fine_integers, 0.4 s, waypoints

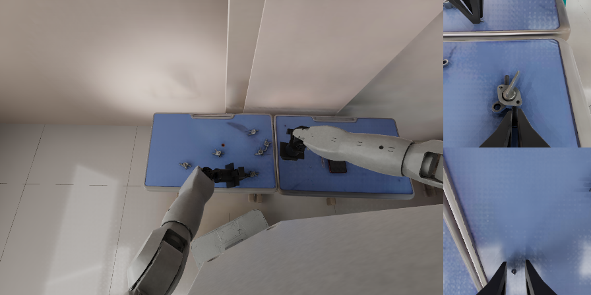R 321 -370 14, -5 5 -100, -55 -83 -1, 17. L 325 -170 6, -30 -84 -45, -92 38 -9, 5. Base. Head -26 70. Camera 180 29 975, 31 -15 -94, -43 -90 0
32084,-37038,1432,-29771,9012,943,1719,32516,-17012,630,11467,-18136,8092,549,0,0,0,-4536,12255

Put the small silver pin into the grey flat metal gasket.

32104,-36816,1354,-29818,8963,1007,1695,32253,-17273,739,11398,-18140,8078,290,-2,-1,-6,-4538,12260
